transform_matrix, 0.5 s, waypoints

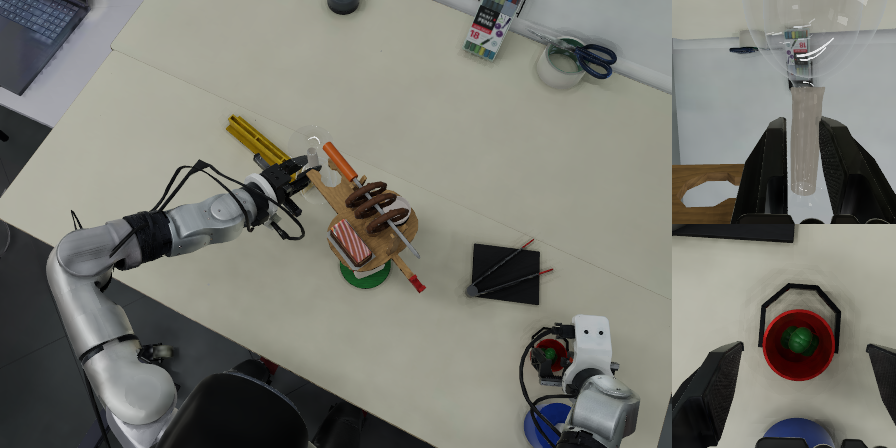R 331 -332 70, 41 17 -90, 37 -93 0, 73. L 416 142 155, 88 -34 -31, 35 94 -3, 16. Camera 106 -58 940, 29 14 -95, 45 -89 0
right matrix: 0.831 0.372 0.413 0.331 0.333 -0.928 0.166 -0.332 0.445 -0.001 -0.895 0.070; gripper: 0.073
left matrix: -0.305 0.352 0.885 0.416 0.081 0.935 -0.344 0.142 -0.949 -0.033 -0.314 0.155; gripper: 0.016

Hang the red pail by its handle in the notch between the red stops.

right matrix: 0.828 0.374 0.417 0.339 0.332 -0.927 0.173 -0.327 0.451 -0.005 -0.892 0.055; gripper: 0.074
left matrix: -0.303 0.355 0.884 0.415 0.081 0.934 -0.347 0.142 -0.950 -0.034 -0.312 0.155; gripper: 0.000
